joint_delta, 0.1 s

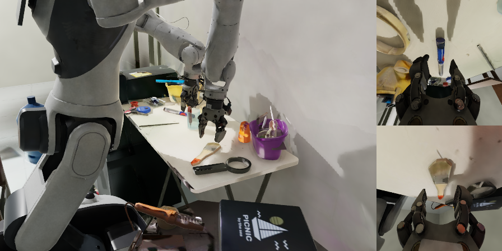R joints 23 -73 -68 -98 46 16 34, 309 -214 49, -16 -9 -98, 50 -86 -1, 66. L joints 12 -72 13 -72 16 -3 -74, 390 118 44, -8 15 -99, -89 -46 0, 45. Camera -223 -1046 536, 43 81 -41, 88 -47 0

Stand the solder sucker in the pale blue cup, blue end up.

R492496498505497501497501 L475494539499469506522499
